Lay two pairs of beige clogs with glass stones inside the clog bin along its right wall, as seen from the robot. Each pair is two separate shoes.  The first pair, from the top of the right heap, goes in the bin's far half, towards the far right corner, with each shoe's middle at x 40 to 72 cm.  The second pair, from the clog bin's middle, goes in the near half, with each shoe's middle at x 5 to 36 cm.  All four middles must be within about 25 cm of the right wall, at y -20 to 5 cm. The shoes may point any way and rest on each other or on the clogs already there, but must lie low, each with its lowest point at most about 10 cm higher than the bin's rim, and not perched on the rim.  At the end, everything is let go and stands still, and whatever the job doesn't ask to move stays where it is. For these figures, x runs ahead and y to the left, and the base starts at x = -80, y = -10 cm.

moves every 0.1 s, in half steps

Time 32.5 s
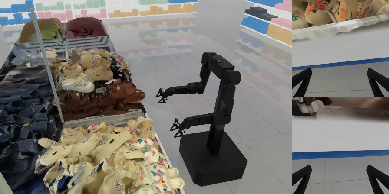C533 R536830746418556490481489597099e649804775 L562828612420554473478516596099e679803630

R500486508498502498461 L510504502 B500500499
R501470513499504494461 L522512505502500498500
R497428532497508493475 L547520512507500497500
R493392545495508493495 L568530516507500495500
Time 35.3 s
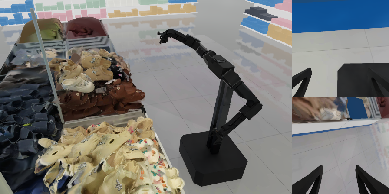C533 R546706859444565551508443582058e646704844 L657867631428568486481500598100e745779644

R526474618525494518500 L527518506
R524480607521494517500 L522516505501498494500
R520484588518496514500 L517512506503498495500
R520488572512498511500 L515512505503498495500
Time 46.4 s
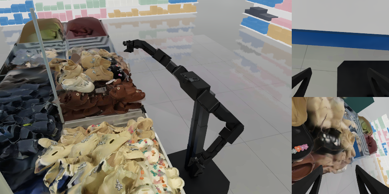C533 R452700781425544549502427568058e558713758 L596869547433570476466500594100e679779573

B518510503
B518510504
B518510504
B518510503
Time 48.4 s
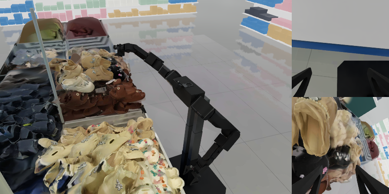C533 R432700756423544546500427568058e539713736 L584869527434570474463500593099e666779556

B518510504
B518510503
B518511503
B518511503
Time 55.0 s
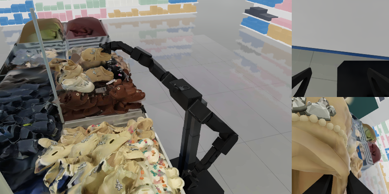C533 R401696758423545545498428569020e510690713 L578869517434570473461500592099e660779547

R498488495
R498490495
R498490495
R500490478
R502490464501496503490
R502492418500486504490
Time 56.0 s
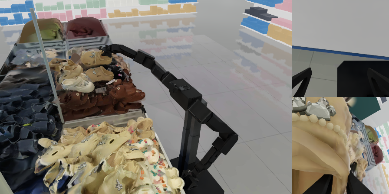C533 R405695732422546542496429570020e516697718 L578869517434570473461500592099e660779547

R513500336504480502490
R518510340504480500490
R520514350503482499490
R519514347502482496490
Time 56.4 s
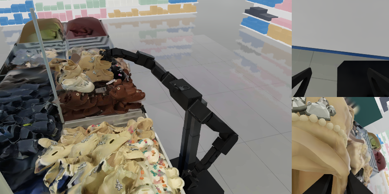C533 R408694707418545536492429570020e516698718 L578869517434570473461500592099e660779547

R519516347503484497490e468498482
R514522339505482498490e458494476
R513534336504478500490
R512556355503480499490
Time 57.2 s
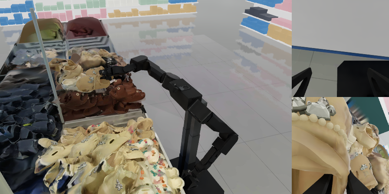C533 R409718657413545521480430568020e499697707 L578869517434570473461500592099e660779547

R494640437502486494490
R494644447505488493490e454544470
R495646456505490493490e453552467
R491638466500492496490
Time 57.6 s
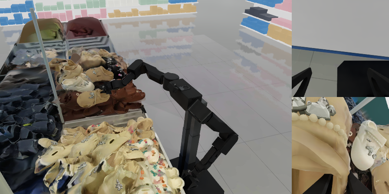C533 R407746646413547514472430566020e490704701 L578869517434570473461500592099e660779547

R487624479502494496490
R484624496503496497490
R485630504
R485634509503500493490
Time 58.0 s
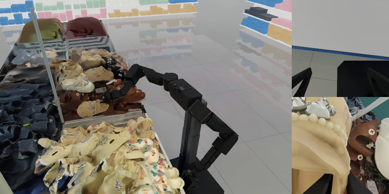C533 R404765643412546510470430565020e484712695 L578869517434570473461500592099e660779547

R483630508502498494490e479570472
R483622514e483574473
R482620516
R483600514
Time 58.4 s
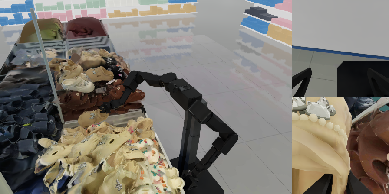C533 R401792643413548508467430563020e479726688 L578869517434570473461500592099e660779547

R484584513503502499490
R487576516
R488576519
R492562514
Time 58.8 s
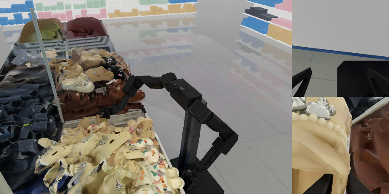C533 R399807643413548508467430563020e477735682 L578869517434570473461500592099e660779547

R493548510e503538488
R493532510e506530496
R496528514
R498520510
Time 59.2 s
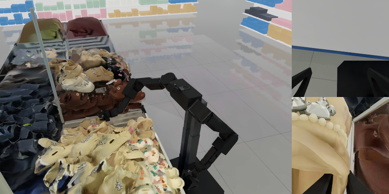C533 R398812644413548508467430563020e478740680 L578869517434570473461500592099e660779547

R499516508
R500510504500502500532
R501508507500502500532
R502508505500502500527
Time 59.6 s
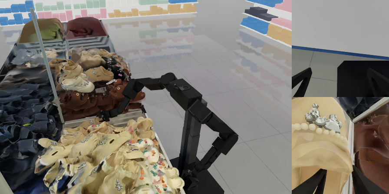C533 R397813644412547508468429563047e477741679 L578869517434570473461500592099e660779547

R505510509501502498508
R507514505
R507512505
R507512505
R507512505
R507512505
R507512505
R507512505
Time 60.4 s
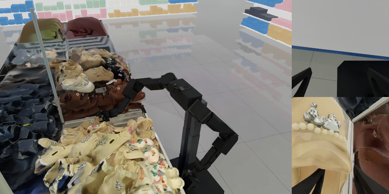C533 R397813644412547509469429563051e478741679 L578869517434570473461500592099e660779547

R505510504
R503506503
hold
hold
R507496499
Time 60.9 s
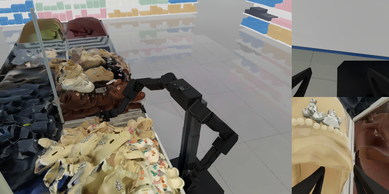C533 R398814645412547509468429563051e478741680 L578869517434570473461500592099e660779547

R513488495
R531470483
R548454468
R556422472494494498500
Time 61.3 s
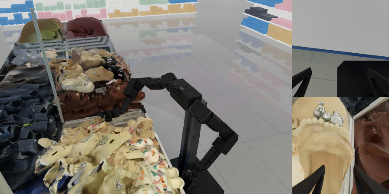C533 R403812643413549511469429563051e478740681 L578869517434570473461500592099e660779547

R552394474488496497500
R543364486483498499500
R541354491479498498500
R538344499477498497500e553430579
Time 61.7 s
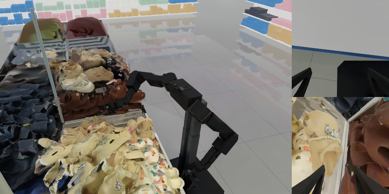C533 R413788642416554508466437570051e484725694 L578869517434570473461500592099e660779547

R536344502476500496500e559438575
R533346514477500499500
R531344520478500500500
R526346541478502500500
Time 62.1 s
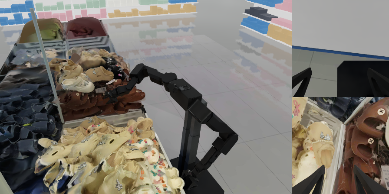C533 R420762646421561501463451579051e496714707 L578869517434570473461500592099e660779547

R524350551478502500500
R517358572482504501500
R514362580481504503500
R509374595483508499500
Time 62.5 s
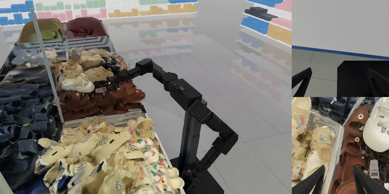C533 R425738658425566492460465584051e513707718 L578869517434570473461500592099e660779547

R501376609484510502500
R497390625480512500500
R498404638479514498500
R493428654479516498507
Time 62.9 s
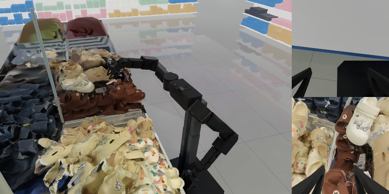C533 R426721678429568485459477589052e525705723 L578869517434570473461500592099e660779547

R491444659477516497507
R491472664476516494500
R489484663477516497500
R494498652481516494500e514490502
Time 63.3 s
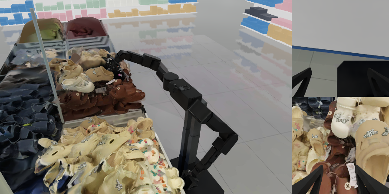C533 R424717703432569477461493592057e530706725 L578869517434570473461500592099e660779547

R497498636481516494500e503492499
R500508613488514493500
R496502590488512497500
R494498556491506501500
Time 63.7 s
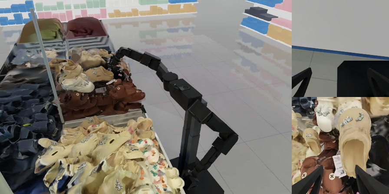C533 R424719723434571476467501594057e530705725 L578869517434570473461500592099e660779547

R493496532494502499500
R496492516
R497488507496502505500
R499488502
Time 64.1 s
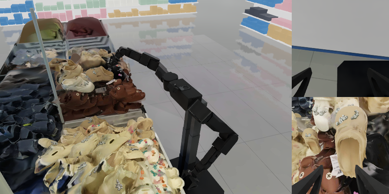C533 R423720726434571475468504595057e528705724 L578869517434570473461500592099e660779547

R502490501
R502492501
R502492501
R502492501
R502490501
R502490501
R502494501
R502494501
R504494502
R502494501
R502494501
R502494501
R502494501
R502494501
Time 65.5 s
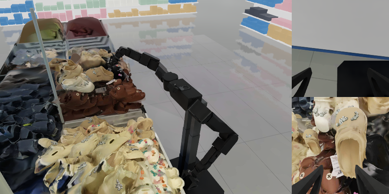C533 R423719726434570474468504595057e528705724 L578869517434570473461500592099e660779547

R502496501
hold
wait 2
R496508498
R493516495502500501500
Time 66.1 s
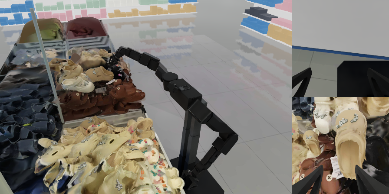C533 R422718726432569474468504595057e528705724 L578869517434570473461500592099e660779547

R485544489504498500500
R478564480507496499500
R476582479508496492500
R472574475507496494500
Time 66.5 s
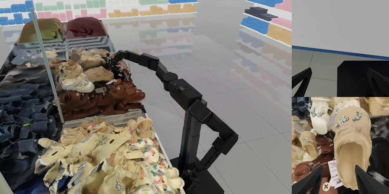C533 R418727724430567475468501595057e526705723 L578869517434570473461500592099e660779547

R468566478505498493500
R465560474502496494500
R468552484
R473548497502502494500
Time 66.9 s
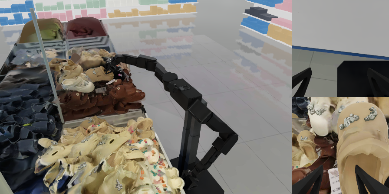C533 R411735719431568474465500594057e520705721 L578869517434570473461500592099e660779547

R480540500502502494500
R484536497
R489530500
R493526501
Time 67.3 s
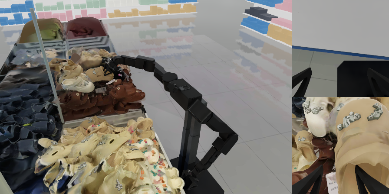C533 R408738718431568474466501594057e517706720 L578869517434570473461500592099e660779547

R496522500502502496460
R499520502502500494460
R500518500502500494460
R498516499502500496476
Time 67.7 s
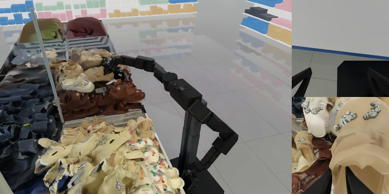C533 R408739719431568474466501594022e516706720 L578869517434570473461500592099e660779547

R499516497502500496479
R499516497502500494479
R501518494502498494480
R501518494
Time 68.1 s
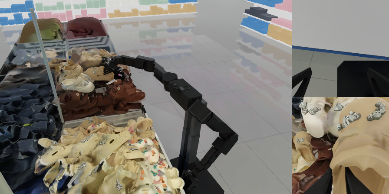C533 R407739720430568475467501594020e516706720 L578869517434570473461500592099e660779547

R501518492
R503510493
R505504493
R510484496
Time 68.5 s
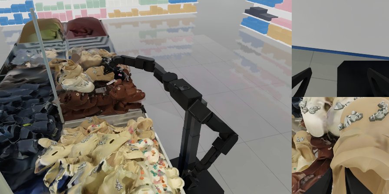C533 R408739720432569476467501594020e516706720 L578869517434570473461500592099e660779547

R515464496
R518436493
R522416494499498506490
R523420501499500506490
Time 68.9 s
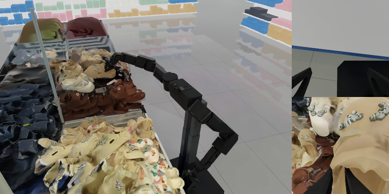C533 R412729718435572476466501594020e518706721 L578869517434570473461500592099e660779547

R521432502499500506490
R513452499
R510464498
R506480501
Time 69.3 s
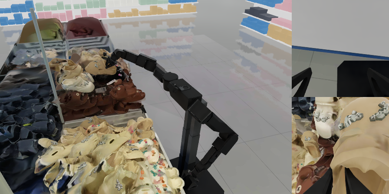C533 R414722718434571475466501594020e520706722 L578869517434570473461500592099e660779547

R504488502
R504492502
R504490502
R504492502
R504490502
R504490502
R504490502
R502492501
R504492502
R504494502
R504494502
R502494501
R502494501
R502494501
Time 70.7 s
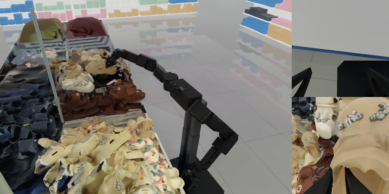C533 R414721719433570475466501594020e520706722 L578869517434570473461500592099e660779547

R502496501
R502496501
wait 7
R503496484499500497490
R504492469500500496490
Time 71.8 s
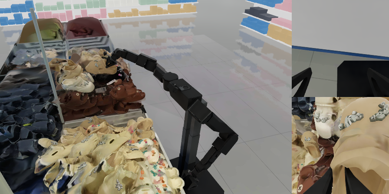C533 R415720718434571477468501595020e521706722 L578869517434570473461500592099e660779547

R508482430501498492490
R513476399501498487490
R515468363503494488490
R515464348504494486490
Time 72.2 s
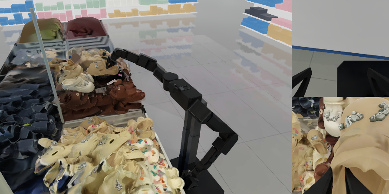C533 R419716703441578481474505597020e520706721 L578869517434570473461500592099e660779547

R508468329504490486490
R503472325504490486490
R495488333504492486490
R489498337501492487490
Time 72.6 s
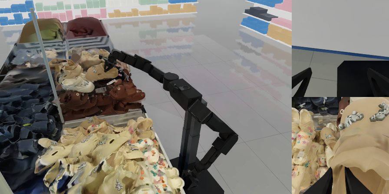C533 R419711673449584480475508597020e507706714 L578869517434570473461500592099e660779547

R476524346504494484490
R469540354507494483490
R456558364506496485490
R447566375504498486490
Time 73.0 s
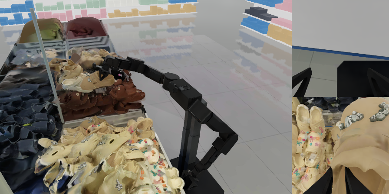C533 R413716645456588481473508596020e491701701 L578869517434570473461500592099e660779547

R439582389503500484490e424482409
R433596397503504482490e427484401
R434588405507506483490
R433578402503504488490
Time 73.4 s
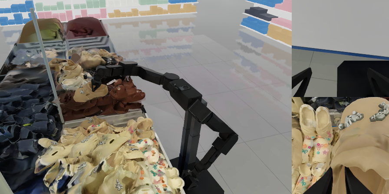C533 R402728626461590481474509596020e479698685 L578869517434570473461500592099e660779547

R440608416503504484490
R445628435503506482490
R454634465504508484490
R462636482504508486490
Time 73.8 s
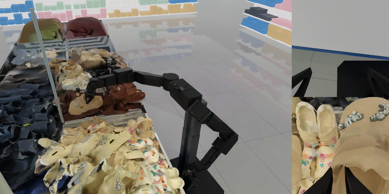C533 R391749611467593482475510596020e468706665 L578869517434570473461500592099e660779547

R469640496504506486490
R472642499504506486490
R478628499503506488490
R483616499502506490490
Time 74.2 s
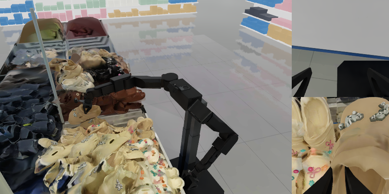C533 R385771609472594483476510597020e465715656 L578869517434570473461500592099e660779547

R487602501503504493490
R490598502502504494490
R497582503502504494490
R501572503502504494490
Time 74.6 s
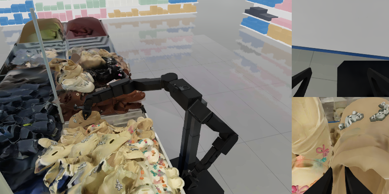C533 R382785609472595484477510597020e464721649 L578869517434570473461500592099e660779547

R500554500
R503546499
R505538498
R507534499
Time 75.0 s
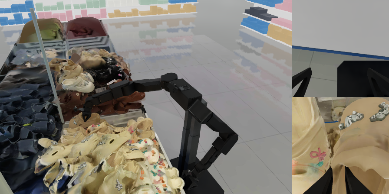C533 R381790610472595484477509597020e464724647 L578869517434570473461500592099e660779547

R508526497500502496533
R508524497500502496533
R509522495502500496527
R508522497502502494507
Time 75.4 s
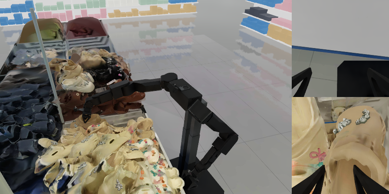C533 R381790609472595484478510597050e464724646 L578869517434570473461500592099e660779547

R508522497
R508522497
R506522501
R508520501
R508520501
R506520501
R506520501
R508520501
R508520501
R507520499
R507520499
R507520499
R509520499
R508520501
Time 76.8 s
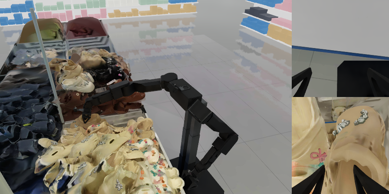C533 R381790609472595484478510597050e464724646 L578869517434570473461500592099e660779547

R506520501
R506518501
R508510501
R509500504
R511472505
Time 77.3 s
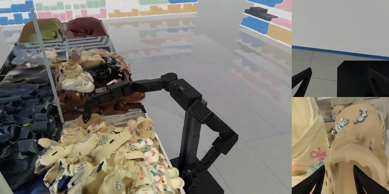C533 R382790609474595485479510597050e464723647 L578869517434570473461500592099e660779547

R512450507
R523418508498494506500
R541404500494490508500
R579408479490476509500
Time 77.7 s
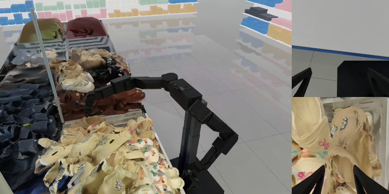C533 R388775611471594483478511597050e466718660 L578869517434570473461500592099e660779547

R602414461486470512500
R615418449484466513500e535498596
R618416448484466513500e533502580
R617430441486468513500
